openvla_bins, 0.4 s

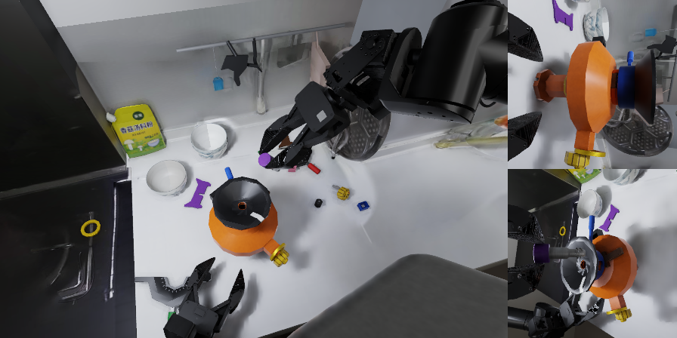R 26 -20 540, -63 56 55, 34 83 -45, 27. L -65 235 686, 38 -63 68, 92 32 -22, 67. Camera 766, 0 -56 -83

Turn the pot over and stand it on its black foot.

113 133 119 115 109 146 0 128 128 128 128 128 128 183
